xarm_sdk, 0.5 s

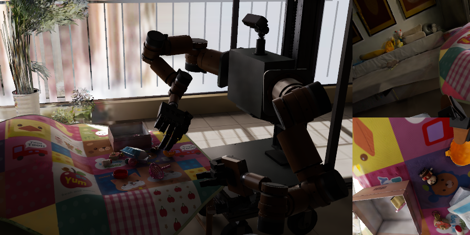R 376 -31 75, 19 -14 -97, -84 -54 -9, 73, tips -94 -69 153, -119 -144 154, -95 -163 151, -37 -90 42, -19 -109 34. L 429 512 100, 91 2 -40, 16 -94 31, 151, tips -95 46 167, -184 208 114, -159 232 111, -37 91 42, -19 109 34. Camera 942 1615 843, -32 -88 -34, -94 34 0
right.set_servo_cartesian([376.4, -31.4, 74.9, -174.8, -12.9, -58.3])
right.set_gripper_position(416)
right.move_thumb(-94.1, -68.5, 153.4)
right.move_index(-119.4, -144.4, 154.4)
right.move_middle(-95.3, -163.4, 151.0)
right.move_ring(-37.2, -90.1, 42.3)
right.move_little(-19.0, -108.9, 34.4)
left.set_servo_cartesian([429.2, 512.4, 100.4, 142.3, -59.3, 43.0])
left.set_gripper_position(850)
left.move_thumb(-94.5, 46.2, 166.9)
left.move_index(-183.7, 208.0, 114.4)
left.move_middle(-159.4, 231.5, 111.0)
left.move_ring(-37.1, 90.6, 42.4)
left.move_little(-18.9, 109.5, 33.9)

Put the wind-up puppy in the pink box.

right.set_servo_cartesian([401.4, -94.0, 85.9, -172.3, -12.0, -70.6])
right.set_gripper_position(411)
right.move_thumb(-93.8, -68.6, 153.4)
right.move_index(-119.6, -144.7, 154.4)
right.move_middle(-95.6, -163.7, 151.0)
right.move_ring(-37.1, -90.3, 43.0)
right.move_little(-19.1, -109.1, 34.6)
left.move_thumb(-94.3, 46.1, 167.0)
left.move_middle(-159.2, 231.3, 111.3)
left.move_ring(-37.4, 90.8, 41.8)
left.move_little(-19.0, 109.5, 33.8)
